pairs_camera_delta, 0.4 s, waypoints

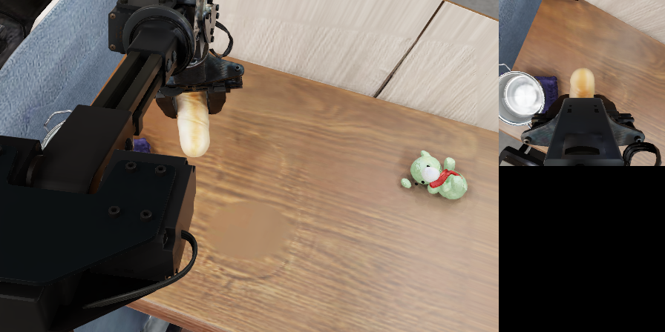R -58 -65 628, -3 37 93, 99 -8 7, 31. Camera 589, 0 -57 -82

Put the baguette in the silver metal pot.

position x=-94 y=+4 z=+3 rotation rx=+8.1 ry=-1.8 rz=-1.3 grip=-31
